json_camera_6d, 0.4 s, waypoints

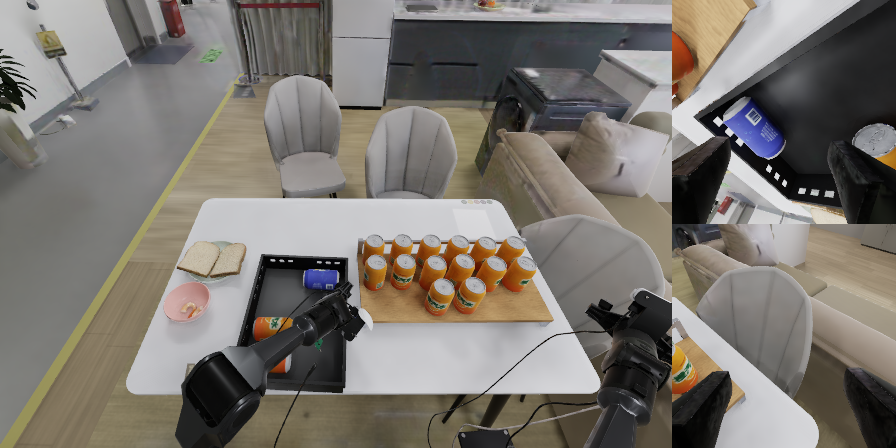R 617 201 660, 67 -11 73, 68 50 -54, 83. L -20 218 853, -8 19 98, -66 72 -20, 75. Camera 895, 1 -70 -71
{"right": {"position": [0.617, 0.201, 0.660], "rotation": [0.305, -0.859, -0.411, 0.678, 0.499, -0.540], "gripper": 0.083}, "left": {"position": [-0.020, 0.218, 0.853], "rotation": [0.746, 0.662, -0.073, -0.661, 0.724, -0.196], "gripper": 0.075}}

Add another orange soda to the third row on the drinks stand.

{"right": {"position": [0.617, 0.201, 0.660], "rotation": [0.307, -0.858, -0.412, 0.678, 0.501, -0.539], "gripper": 0.083}, "left": {"position": [-0.092, 0.247, 0.866], "rotation": [0.905, 0.425, 0.016, -0.372, 0.810, -0.453], "gripper": 0.074}}
